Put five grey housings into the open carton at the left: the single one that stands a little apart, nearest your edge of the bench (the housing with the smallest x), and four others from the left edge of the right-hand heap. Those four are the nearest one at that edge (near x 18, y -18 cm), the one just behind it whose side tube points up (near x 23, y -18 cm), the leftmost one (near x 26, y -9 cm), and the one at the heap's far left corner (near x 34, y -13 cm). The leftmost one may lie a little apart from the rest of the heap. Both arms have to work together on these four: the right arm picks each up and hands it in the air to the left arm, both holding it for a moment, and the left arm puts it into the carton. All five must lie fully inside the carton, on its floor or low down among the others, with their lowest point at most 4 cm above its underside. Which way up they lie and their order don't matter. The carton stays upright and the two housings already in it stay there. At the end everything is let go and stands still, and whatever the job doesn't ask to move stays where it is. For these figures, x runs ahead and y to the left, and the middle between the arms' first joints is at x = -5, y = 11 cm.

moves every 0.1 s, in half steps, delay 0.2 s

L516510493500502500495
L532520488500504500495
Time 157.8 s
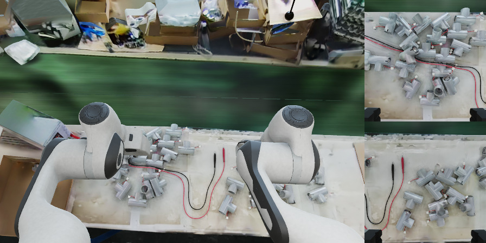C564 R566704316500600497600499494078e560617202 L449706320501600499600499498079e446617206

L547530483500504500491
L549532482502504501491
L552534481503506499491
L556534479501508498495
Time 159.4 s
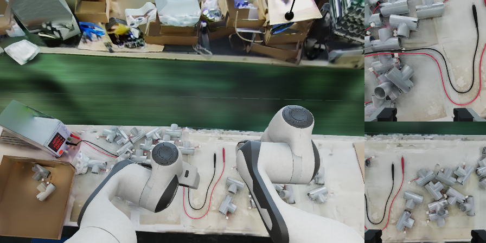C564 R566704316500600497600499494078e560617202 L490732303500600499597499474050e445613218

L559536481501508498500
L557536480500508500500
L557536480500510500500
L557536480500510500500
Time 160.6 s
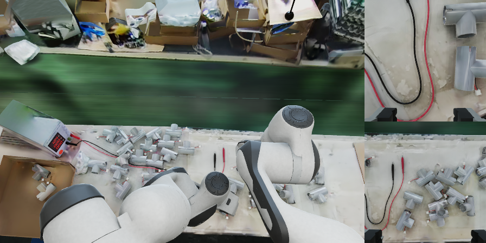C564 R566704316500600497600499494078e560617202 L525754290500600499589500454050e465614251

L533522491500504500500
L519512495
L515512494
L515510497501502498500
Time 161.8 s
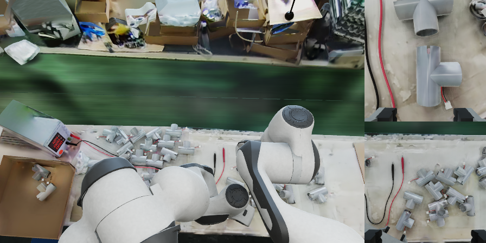C564 R566704316500600497600499494078e560617202 L539763284500600500586500448050e475621264

hold
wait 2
L503520499
L504536497498498499500
L505542498
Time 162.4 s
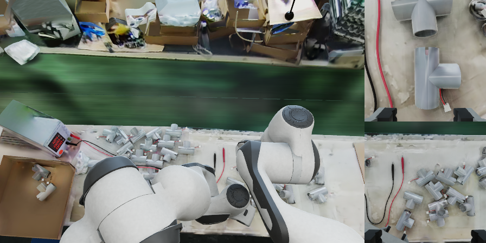C564 R566704316500600497600499494078e560617202 L539764284500600500586500449050e476622265

L503522502
L503510504
L501512498
L499520497
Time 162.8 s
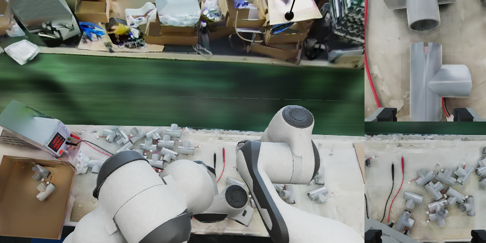C564 R566704316500600497600499494078e560617202 L539770284500600499586499449050e481625269

L502518501
L503514502
L502512501
L500516500
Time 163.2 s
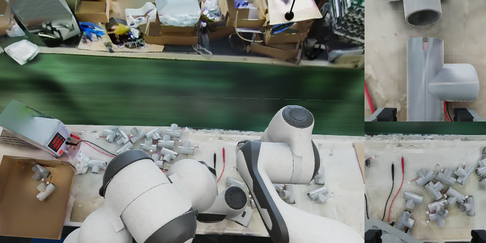C564 R566704316500600497600499494078e560617202 L539774284500600499586500449050e483627270

L500510500
L502504501500500500495
L502500501500500500495
L500500500500500500491
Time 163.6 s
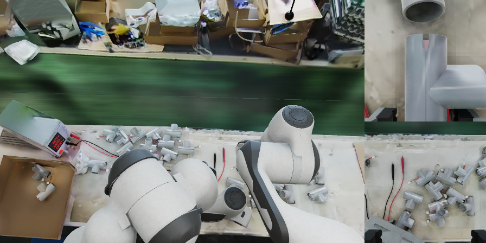C564 R566704316500600497600499494078e560617202 L539776284500600499586500449050e485629271

L500500500500500500491
L500500500500500500491
L500500500500500500491
L500500500500500500495
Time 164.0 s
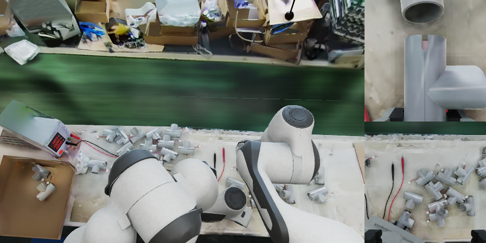C564 R566704316500600497600499494078e560617202 L539776284500600499586500449032e485629271

R499506502500498500495 L497470501500500500495
R500514504500498500495 L495440502500500500495
R499514506500498500491 L492444502500500500506
R499514506500498500491 L474456506499492502500
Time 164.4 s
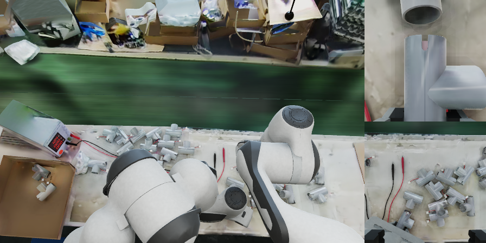C564 R566705316500600497600499494072e560617202 L540773284500600499586499449032e483627270

R499512506500496500491 L463464509499486502500
R499514506500496500496 L459450516500486500500
R501516507500496500493 L454448516503482499500
R501516507 L450460511500478500500
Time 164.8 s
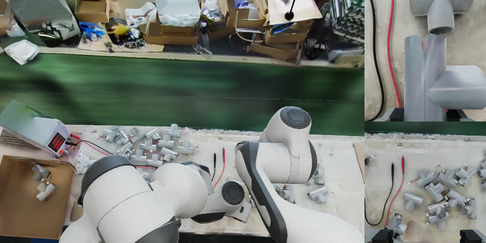C564 R566708317500600497600500496058e561616205 L534763287500600500590500456032e474620264

R499516506500496500506 L445464517500478500500
R498518508 L444462519502476501500
R500518509498496499500 L445464517502474501500
R501518507498494499500 L450468515502478501500
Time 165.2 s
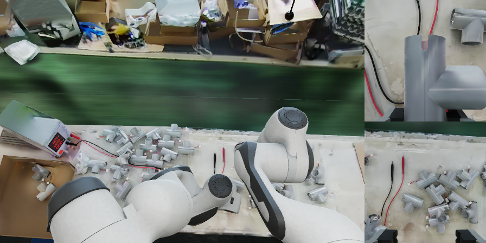C564 R565711318500600497600500499051e561615208 L523754291500600501597501474032e464614250

R500518509500494500500 L446470518501476498500
R500518509500494500500 L443470520501472498500
R501518507 L450474515502478501500
R500520509500494500500 L452472516502478501500
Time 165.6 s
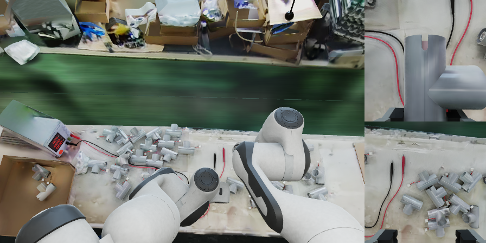C564 R565715320501600497600499503051e561614212 L512747295500600502600500494032e458612238

R499522511500492500500 L449470517502472501500
R499518506 L452476516502478501500
R501520507500496500500 L454476513502476501500
R500520509500492500500 L452474516501470498500
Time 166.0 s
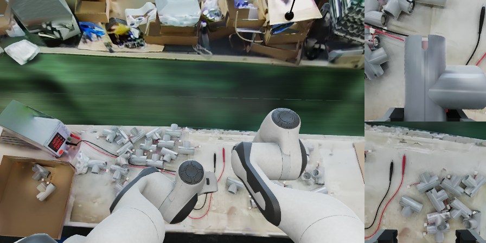C564 R565718321501600497600499507051e562613216 L503742298498600503600501509032e453612229

R501520507500494500500 L454476516500478500500
R500522509498494499500 L456476512502478501500
R499520511500492500500 L455474514502470501500
R498518508 L457478515502478501500
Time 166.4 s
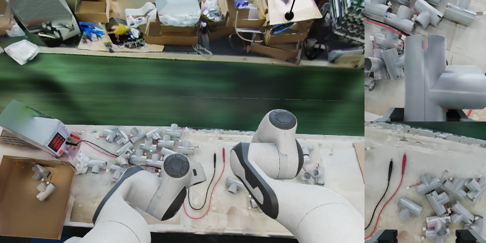C564 R565722322501600496599499511051e562612221 L494737301498600503596501528032e449613220

R500520509499494502500 L455476514502480501500
R500520509497492501500 L454476516502470501500
R500518509 L457478515502478501500
R499520511500494500500 L458476513502480501500
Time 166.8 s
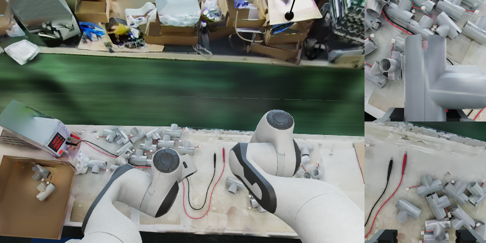C564 R565726324501600496599499516051e562611225 L485733305497600504589501546032e448614214

R499522511500492500500 L454476516502470501500
R499518506 L458478513500478500500
R500522509500494500500 L459476511500480500500
R500520512500490500500 L455476514502470501500
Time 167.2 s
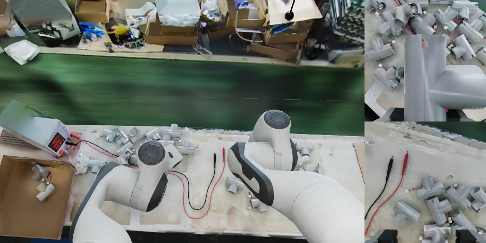C564 R565730325501600495598500521051e563611230 L475728308496600505578501562032e449617208

R501518507500494500500 L457478515502478501500
R500520509500494500500 L457482510499480502500
R499520511500492500500 L453482510499470502500
R498520508 L455484511501478503500e526506490
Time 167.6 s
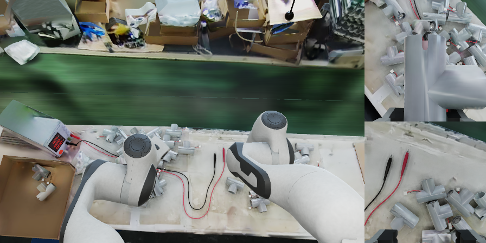C564 R564734327502600495597500526051e563611237 L467723311494600504565500576032e452618204

R501522510498494499500 L455486507501480503500e528508491
R501518510500492500500 L450490504499470502500
R501516507 L451490505500478500500
R500522509500494500500 L452492503502480501500
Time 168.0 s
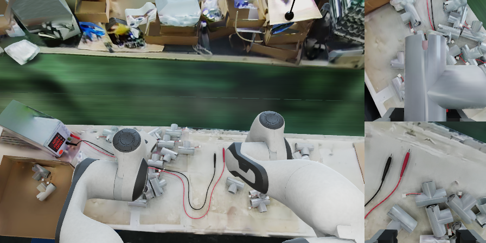C564 R564738328502600495595500531051e563611241 L456720313492600503547501588032e456619203

R499522511498492499500 L448498498501472503500
R498518508 L450498499499478502500
R500520509500496500500 L451502498499478502500
R499520511500492500500 L447508496501472503500
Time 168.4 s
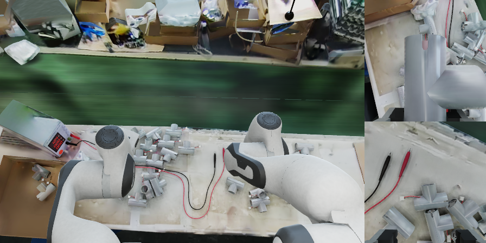C564 R564743330503600494594500535051e562612247 L445719313491600502532501595032e460619204

R498520508 L448508494501480503500
R500520509500496500500 L451512493500480500500
R500518509500494500500 L450516490500472500500
R501518507 L449516489499478502500
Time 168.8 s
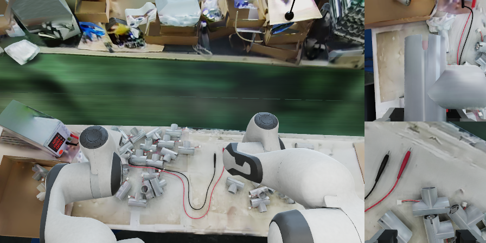C564 R564746331503600494592500538051e562613251 L436721312490599500517501599032e463619206

R500522509500496500500 L449520489501480503500
R499520511500494500500 L451524486501472503500
R498520508 L449524485501476503500
R499520511500496500500 L449524485502480501500
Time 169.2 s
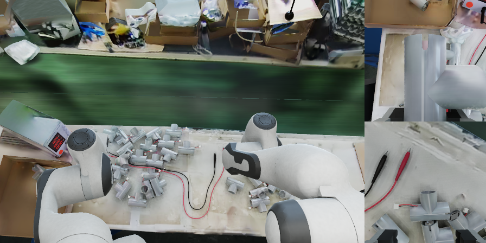C564 R564750333503600494591500542051e562614256 L425725309489599498494502600032e465617211

R499520511500494500500 L449524485502476501500
R499520506 L444526482501476503500
R498520508500496500500 L444528485501478503500
R500518509501494498500 L446526486501478503500
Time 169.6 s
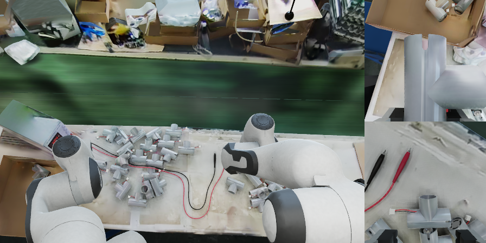C564 R563754334503600494589500545051e562616261 L413730305489599496477501597032e465615219

R500518509 L445526483499478502500
R499514506 L466516490500488500500
R500510504 L475510495500492500500
R500508504 L474510492502490501500
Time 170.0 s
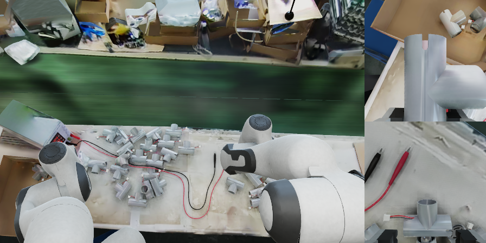C564 R563757336504600494588500548051e562617265 L404735302488599494463501593032e462613227

R500510504 L469514490501490503500
R500510504 L476514493499494502500
R498506503 L483508497500494500500
R498506503 L483506497
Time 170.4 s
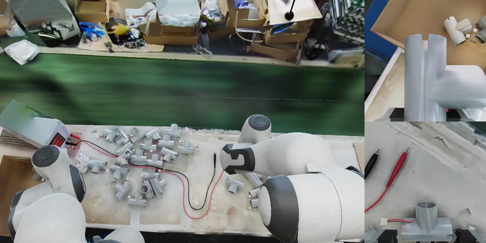C564 R563759336504600494588500548051e562618267 L400737301488599494458501591032e460612231

R498506503500498500500 L486506497502496501500
R501506503 L487506495500496500500
R501506503 L486506497500496500500
R501504503 L488506498500496500500
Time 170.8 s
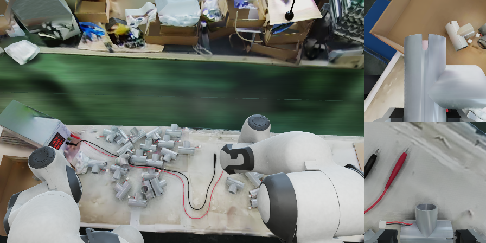C564 R563759337504600494588500548051e562619268 L397738300488599494455500589032e458612233

R499504502 L493504501
hold
hold
hold
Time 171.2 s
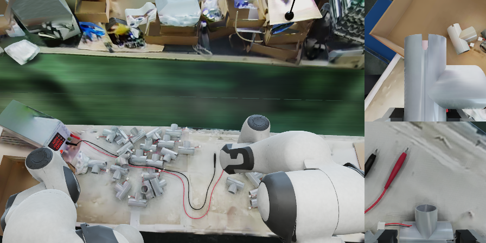C564 R563760337504600494588500548051e562619269 L395739299489599493453501588032e456611235

R502522501 L485512494500508500500
R502544501498502499500 L471524486501514498500
R503558499 L457536478503520495500
R504554500500502500500 L454536479504526493500
R504538500 L453536481503530490500
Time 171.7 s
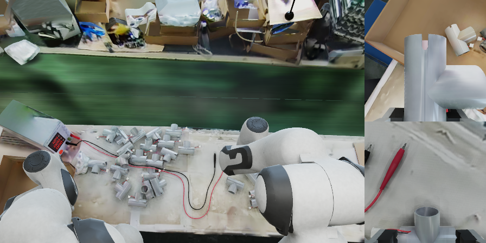C564 R563768336504600493588500548051e561622274 L390743297490599495461501592032e450611239

R503532499 L452538480503532490500
R502524501 L450542479503534490500
R500518500 L453544478505534491500
R500512500 L460550482504530493500
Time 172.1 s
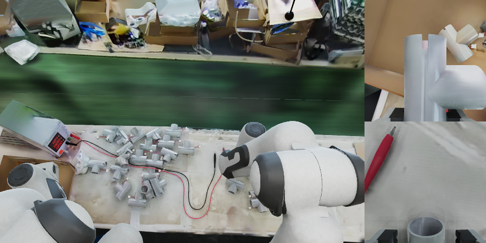C564 R564774336503600493588500547051e561626281 L382750293494600498481501598032e439612245

R502506501 L465556485504528493500
R502504501500500500495 L479558493500516496500
R502502501500500500495 L488550498
R502500501500500500491 L495540502
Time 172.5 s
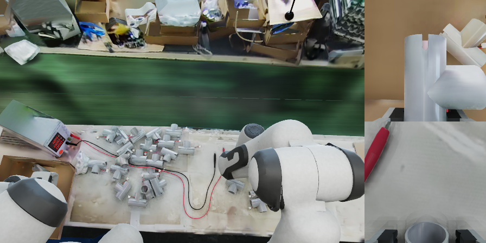C564 R564776336503600493588500547050e561628283 L374761289500600500502500600032e426616253

R502500501500500500491 L497520501
R500500500500500500495 L497518498
R500500500500500500491 L498516499
R500500500500500500491 L500524500
